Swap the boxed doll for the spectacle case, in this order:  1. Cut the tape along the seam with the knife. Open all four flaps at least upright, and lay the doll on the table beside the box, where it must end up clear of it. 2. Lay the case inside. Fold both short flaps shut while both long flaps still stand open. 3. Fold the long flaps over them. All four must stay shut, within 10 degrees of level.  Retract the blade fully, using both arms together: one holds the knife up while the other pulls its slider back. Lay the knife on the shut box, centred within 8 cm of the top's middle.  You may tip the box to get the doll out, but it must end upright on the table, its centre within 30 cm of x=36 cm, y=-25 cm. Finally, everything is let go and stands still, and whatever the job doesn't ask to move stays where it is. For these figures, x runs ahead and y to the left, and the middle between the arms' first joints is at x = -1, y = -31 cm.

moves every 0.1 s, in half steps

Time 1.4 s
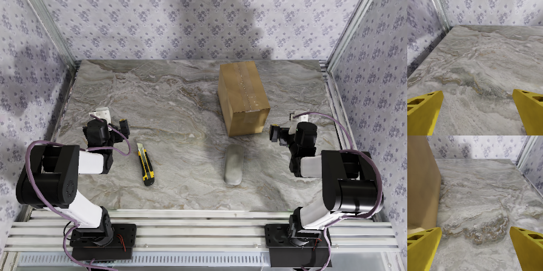C559 R574713386504548588600499497093 L406712388479546586598504522093

R506470522500482500500 L549478509500516500500
R511440541502464502500 L600454519500534498500
R507412570506444504490 L640430528502548498500
R490390589510430503490 L651406539506552498500
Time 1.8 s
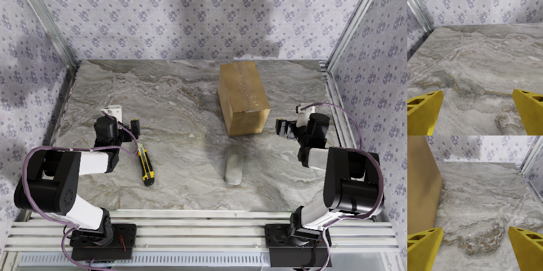C559 R578706393493547588600500509087 L421709389494547588600503505093

R452416586508422503474 L647414538506550500492
R429462575500424504479 L642436530502548500492
R418506558492432505468 L636460522498544502483
R420514554492440505478 L630470523498542502487
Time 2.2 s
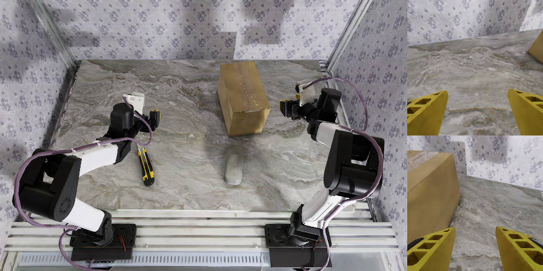C559 R573699407465545582592500539048 L444699394517545588598501480077

R424502556498444504468 L626486525498538502479
R420492562504446504478 L622494525498538502485
R420492562504446504468 L622494525500536502477
R422494560502446504478 L624488527504536500485
